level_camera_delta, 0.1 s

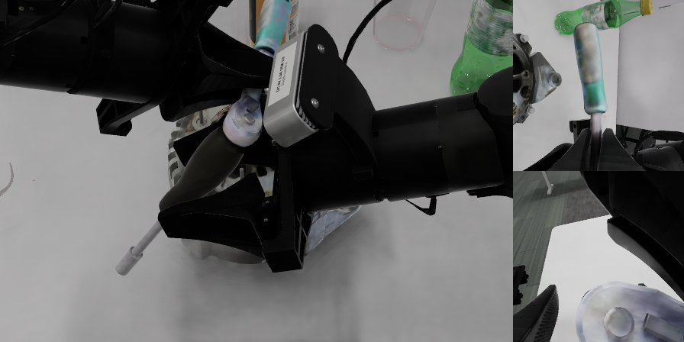R -48 470 287, -95 32 2, 8 20 98, 54. L -7 428 347, 82 53 24, 53 -85 5, 8. Camera 703, -1 84 54, 100 1 0

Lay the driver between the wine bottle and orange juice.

R513512499499501500501 L501498499500502500492
